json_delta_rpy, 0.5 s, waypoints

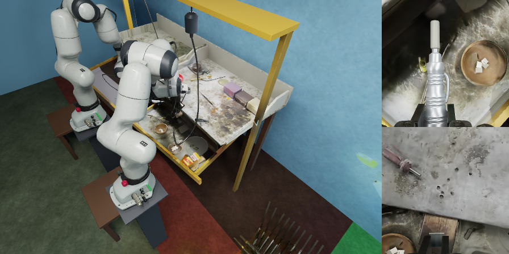R 468 27 7, 10 -2 -99, 20 -98 4, 13. L 372 215 18, 16 -13 -98, -64 -77 0, 25. Camera -116 -854 1001, 42 53 -74, 78 -62 0

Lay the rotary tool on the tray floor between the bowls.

{"right": {"position": {"x": -0.7, "y": 2.0, "z": -2.3}, "rotation": {"roll": 0.1, "pitch": -0.2, "yaw": 0.3}, "grip": 0.03}, "left": {"position": {"x": 2.2, "y": -1.2, "z": -2.2}, "rotation": {"roll": -0.2, "pitch": 0.1, "yaw": 0.0}, "grip": 0.00}}
